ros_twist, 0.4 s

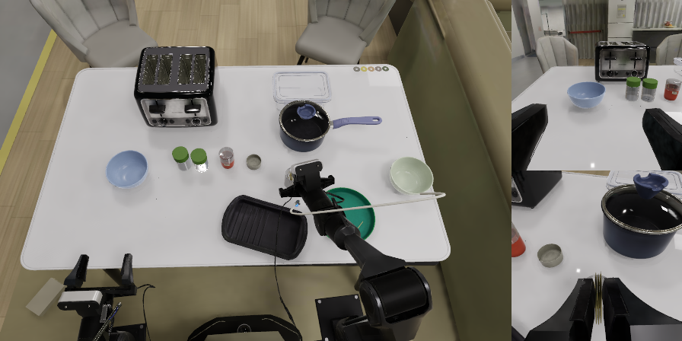R 420 -200 130, 83 18 -52, 22 -98 1, 5. L 186 296 185, 100 -1 -7, -1 -100 -5, 82. Camera 5 -46 975, 45 -3 -89, -6 -100 1

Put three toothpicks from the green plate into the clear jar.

right_twist: {linear: {x: 0.059, y: 0.012, z: -0.028}, angular: {x: 0.02, y: -0.12, z: 0.00}}
right_gripper: {position: 0.000}
left_twist: {linear: {x: 0.000, y: 0.000, z: 0.000}, angular: {x: 0.00, y: 0.00, z: 0.00}}
left_gripper: {position: 0.082}
